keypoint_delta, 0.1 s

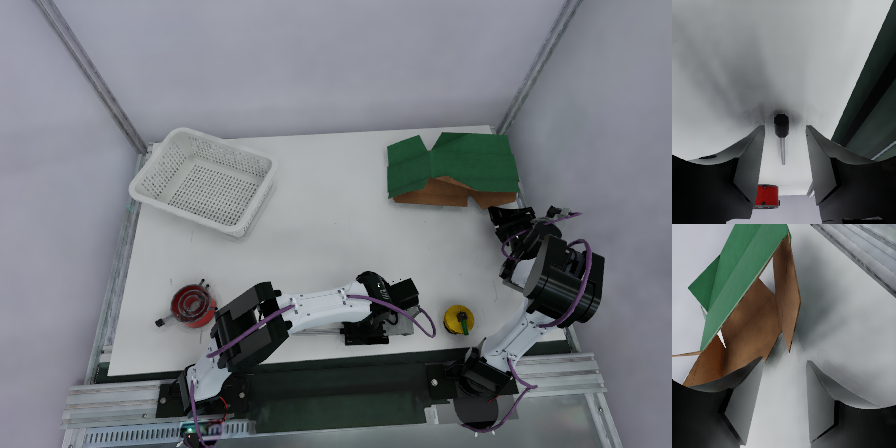R 444 902 523, 9 26 96, 61 74 -26, 45. L 32 940 214, -2 100 -2, 5 -2 -100, 45. Camera 959, 0 88 48, 100 0 0

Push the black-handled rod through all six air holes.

R500500500500499501500500501 L503506500495501509497499500
